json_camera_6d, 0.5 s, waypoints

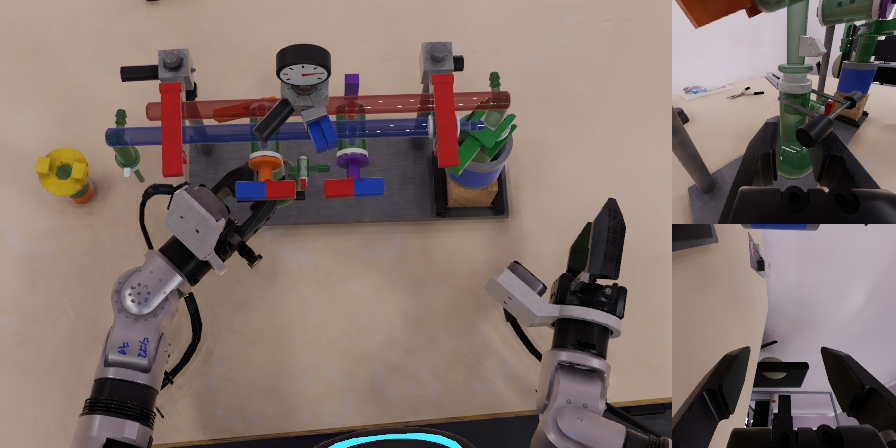R 249 -1 858, 23 -92 30, 1 -31 -95, 69. L -63 -49 885, 68 -70 19, 73 66 -18, 24. Camera 927, 0 -28 -96
{"right": {"position": [0.249, -0.001, 0.858], "rotation": [-0.972, -0.224, 0.064, 0.008, -0.308, -0.951], "gripper": 0.069}, "left": {"position": [-0.063, -0.049, 0.885], "rotation": [0.000, -0.264, -0.964, 0.731, 0.658, -0.181], "gripper": 0.024}}

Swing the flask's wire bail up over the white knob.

{"right": {"position": [0.248, -0.001, 0.857], "rotation": [-0.973, -0.223, 0.064, 0.008, -0.309, -0.951], "gripper": 0.069}, "left": {"position": [-0.063, -0.049, 0.878], "rotation": [0.003, -0.281, -0.960, 0.733, 0.653, -0.189], "gripper": 0.000}}
